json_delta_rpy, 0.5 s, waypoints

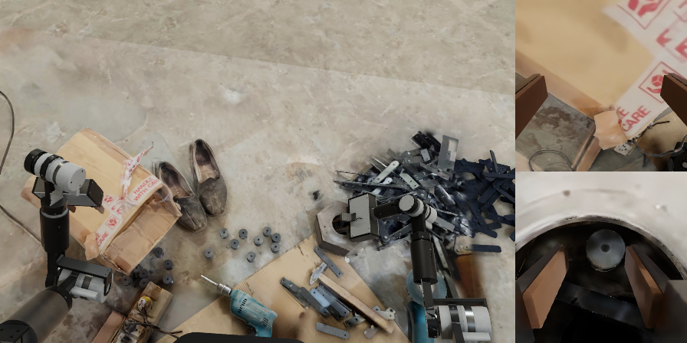R 592 -274 58, 0 61 -80, 100 1 1, 37. L 491 470 335, 2 -2 -100, 2 -100 2, 74. Camera 79 -25 1445, 45 2 -89, 7 -100 1

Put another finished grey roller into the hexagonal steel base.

{"right": {"position": {"x": -1.1, "y": -23.0, "z": 31.6}, "rotation": {"roll": 0.0, "pitch": 0.2, "yaw": 0.0}}}
